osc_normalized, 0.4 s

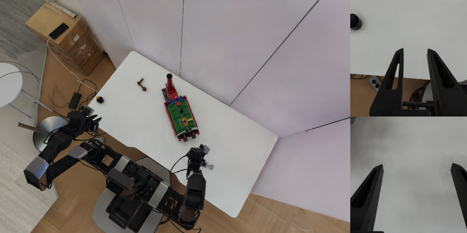R 329 -208 69, 53 13 -84, -10 -97 -22, 69. L 181 342 268, 67 5 -74, 7 -100 -1, 26. Camera 165 -159 1323, 22 14 -97, 53 -85 0

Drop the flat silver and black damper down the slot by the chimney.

[-0.030, -0.214, -0.040, 0.160, 0.400, -0.666, -0.43, 0.000, 0.000, 0.000, 0.000, 0.000, 0.000, 0.44]
